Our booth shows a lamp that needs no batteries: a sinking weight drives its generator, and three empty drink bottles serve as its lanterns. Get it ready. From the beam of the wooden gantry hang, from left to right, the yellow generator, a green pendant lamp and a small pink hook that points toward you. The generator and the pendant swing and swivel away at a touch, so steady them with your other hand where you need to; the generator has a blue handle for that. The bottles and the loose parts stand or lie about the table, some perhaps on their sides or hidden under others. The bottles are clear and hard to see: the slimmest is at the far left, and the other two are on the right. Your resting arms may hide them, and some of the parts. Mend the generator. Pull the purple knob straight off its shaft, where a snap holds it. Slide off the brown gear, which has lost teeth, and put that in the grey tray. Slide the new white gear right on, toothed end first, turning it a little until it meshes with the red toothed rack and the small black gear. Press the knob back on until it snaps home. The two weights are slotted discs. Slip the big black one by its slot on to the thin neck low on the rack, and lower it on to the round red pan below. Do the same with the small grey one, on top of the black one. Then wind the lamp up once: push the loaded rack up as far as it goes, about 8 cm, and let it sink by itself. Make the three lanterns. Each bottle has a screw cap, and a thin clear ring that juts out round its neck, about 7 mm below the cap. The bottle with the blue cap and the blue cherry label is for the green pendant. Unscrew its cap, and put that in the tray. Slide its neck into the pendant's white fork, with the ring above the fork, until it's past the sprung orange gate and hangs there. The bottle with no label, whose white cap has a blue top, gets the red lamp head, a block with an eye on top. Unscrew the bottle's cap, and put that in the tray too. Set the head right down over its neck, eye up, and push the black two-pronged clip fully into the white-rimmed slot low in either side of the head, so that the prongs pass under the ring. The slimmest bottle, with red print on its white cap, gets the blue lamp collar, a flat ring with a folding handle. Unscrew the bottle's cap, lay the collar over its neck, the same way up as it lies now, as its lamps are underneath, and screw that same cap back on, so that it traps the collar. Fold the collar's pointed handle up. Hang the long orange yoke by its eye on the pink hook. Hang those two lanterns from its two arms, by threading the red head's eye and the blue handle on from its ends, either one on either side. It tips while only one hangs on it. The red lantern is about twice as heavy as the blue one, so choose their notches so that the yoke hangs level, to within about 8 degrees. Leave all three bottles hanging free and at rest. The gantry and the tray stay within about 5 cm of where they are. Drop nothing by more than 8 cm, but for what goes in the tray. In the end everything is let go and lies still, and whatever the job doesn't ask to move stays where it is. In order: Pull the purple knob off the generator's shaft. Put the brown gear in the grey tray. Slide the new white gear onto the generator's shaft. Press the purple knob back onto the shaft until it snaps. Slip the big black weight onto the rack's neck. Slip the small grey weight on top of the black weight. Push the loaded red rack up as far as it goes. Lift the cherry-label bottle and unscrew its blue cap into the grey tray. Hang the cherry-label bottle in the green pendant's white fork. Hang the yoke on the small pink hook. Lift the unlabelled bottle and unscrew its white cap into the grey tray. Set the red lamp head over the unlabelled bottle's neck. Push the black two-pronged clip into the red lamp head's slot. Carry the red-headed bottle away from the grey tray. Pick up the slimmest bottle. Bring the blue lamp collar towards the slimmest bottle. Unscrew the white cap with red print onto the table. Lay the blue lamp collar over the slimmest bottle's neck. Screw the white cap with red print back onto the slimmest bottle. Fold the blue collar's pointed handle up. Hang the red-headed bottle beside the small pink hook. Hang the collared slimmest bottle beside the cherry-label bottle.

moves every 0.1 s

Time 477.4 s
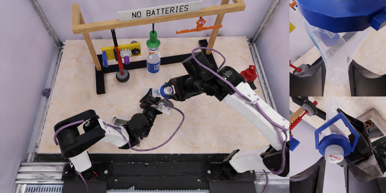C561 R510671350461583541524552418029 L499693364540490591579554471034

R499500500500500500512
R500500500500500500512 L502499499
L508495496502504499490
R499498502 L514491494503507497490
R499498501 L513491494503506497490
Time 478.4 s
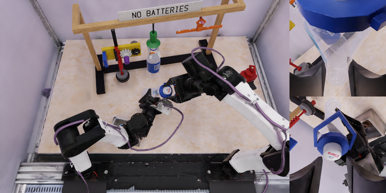C561 R510671350461583540526552418040 L498694364539491592579554472034

R499498501525452475500 L501496501
R500499501529443470500 L501498501
R503501500530440468500
R504502499530439467500
R505502499523455475500
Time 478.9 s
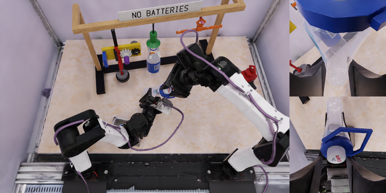C561 R510670351461582541582551475040 L499692364539489591580553472034

R504503498515471483500 L499502500
R504502498508485491500 L499502500
R503500500504493495500 L499502500
R502499501503497497500 L499502500
R501499501502498498500 L499502500
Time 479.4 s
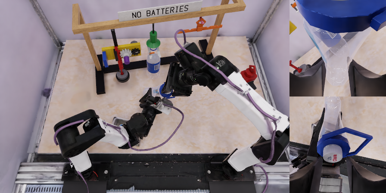C561 R511671350461583540590544495040 L499692364539489591580553472034

R500498502 L499502500
R499498502 L499502500
L499502501
L499502501
L499502500
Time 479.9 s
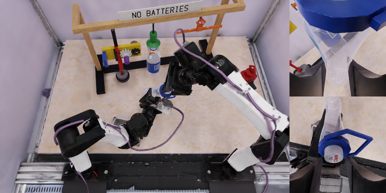C561 R511671350462583541590543497040 L499692364539489592580553472034

L499502500
L499502500
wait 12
R500500500500500500460
R500500500500500500460
R501501500500500500472
R501501500500500500472
R501501500500500500472
hold
hold
hold
hold
R501501500497507503490
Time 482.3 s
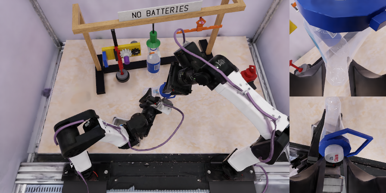C561 R510671350462583541590543496029 L498693364539490592580554472034

R500501500494513507490
R501501500490520510490
R500499499489524513490
R501497499488526514490 L502498501
R501497500487527515490 L502497501
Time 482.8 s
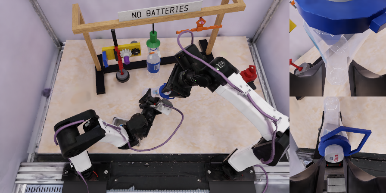C561 R510672350463583540582550472029 L498693364539490592579554472034

R501497500487528516490 L502497501
R501497500486528516490 L502497501
R501497500487529516490 L501497501
R501497500486529516490 L501497501
R501497501486529516490 L501497501
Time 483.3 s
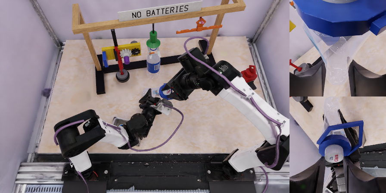C561 R510672349462583540560555442029 L498694364540490591579554471034

R502497501486529516490 L501497501
R500500500500500500490 L500497501
R500500500500500500490 L499496501
R500500500502497498490 L499496501
L499497501
